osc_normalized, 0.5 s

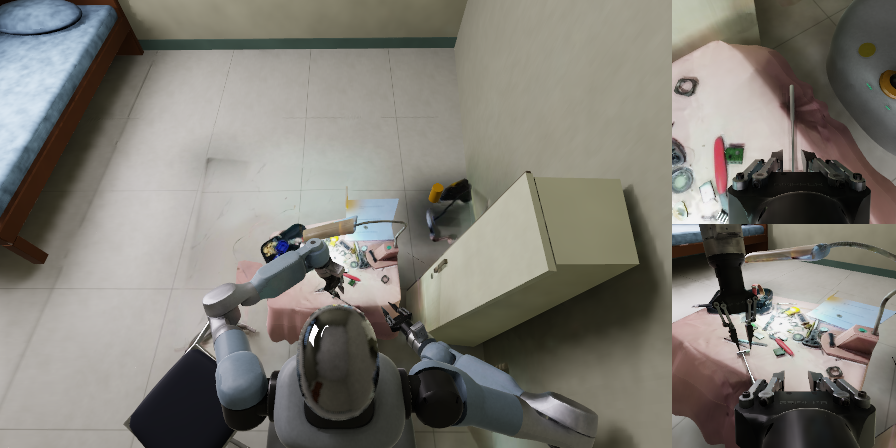R 341 -182 134, 74 41 -52, 51 -86 5, 31. L 419 -14 48, -19 -29 -94, -82 57 -1, 24. Camera -83 -2 1435, 52 0 -85, -2 -100 -1

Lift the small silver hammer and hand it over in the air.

[0.000, 0.000, 0.000, 0.000, 0.000, 0.000, 0.42, 0.000, -0.008, -0.012, 0.004, 0.005, -0.006, 0.53]
